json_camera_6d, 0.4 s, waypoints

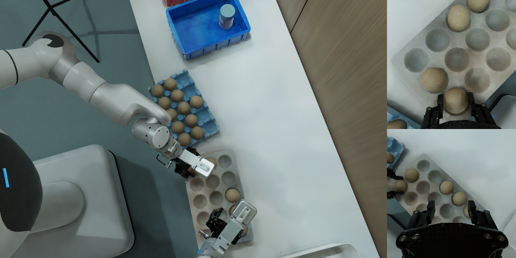R 92 237 1004, 32 -28 91, 83 55 -12, 49. L 1 118 1186, 44 43 79, -48 85 -19, 39. Camera 1230, 0 -23 -97
{"right": {"position": [0.092, 0.237, 1.004], "rotation": [0.463, -0.789, -0.403, 0.827, 0.548, -0.123], "gripper": 0.049}, "left": {"position": [0.001, 0.118, 1.186], "rotation": [0.753, 0.298, -0.587, -0.485, 0.854, -0.189], "gripper": 0.039}}

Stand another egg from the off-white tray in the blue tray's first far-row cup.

{"right": {"position": [0.091, 0.237, 1.004], "rotation": [0.463, -0.789, -0.403, 0.827, 0.548, -0.122], "gripper": 0.050}, "left": {"position": [0.001, 0.117, 1.187], "rotation": [0.760, 0.301, -0.576, -0.484, 0.854, -0.193], "gripper": 0.034}}
